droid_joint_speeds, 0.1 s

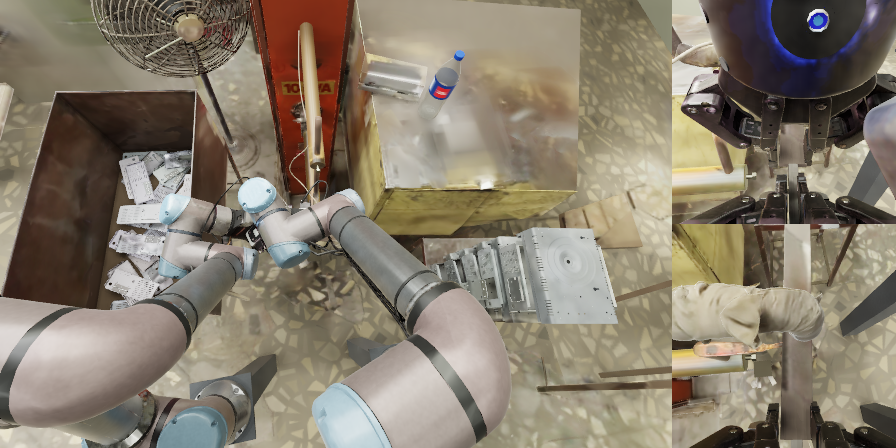R joints 110 -73 113 -124 -100 -59, 440 0 165, -4 -20 -98, -98 17 0, 27. L joints 73 -65 127 -160 -140 -100, 447 41 165, -13 -75 -65, -98 18 -1, 10. Camera 188 -12 1050, 29 -13 -95, -17 -98 8

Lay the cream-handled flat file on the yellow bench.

[-0.02, -0.01, 0.00, 0.04, -0.02, -0.01, 1.00, -0.04, 0.01, 0.01, -0.07, 0.01, -0.07, 1.00]
